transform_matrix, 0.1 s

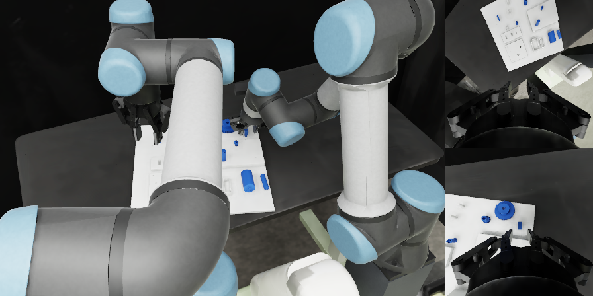R 505 -95 52, 42 -9 -90, -20 -98 0, 36. L 324 252 301, -1 1 -100, -66 -75 0, 37. Camera -441 413 974, 67 -30 -68, -41 -91 0
right matrix: 0.885 -0.201 0.420 0.505 -0.181 -0.980 -0.088 -0.095 0.429 0.001 -0.903 0.052; gripper: 0.036
left matrix: 0.753 -0.658 -0.009 0.324 -0.658 -0.753 0.013 0.252 -0.015 -0.004 -1.000 0.301; gripper: 0.037

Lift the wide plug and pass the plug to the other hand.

right matrix: 0.882 -0.203 0.425 0.508 -0.182 -0.979 -0.091 -0.095 0.435 0.003 -0.901 0.048; gripper: 0.027
left matrix: 0.753 -0.658 -0.010 0.324 -0.658 -0.753 0.013 0.252 -0.016 -0.003 -1.000 0.301; gripper: 0.036
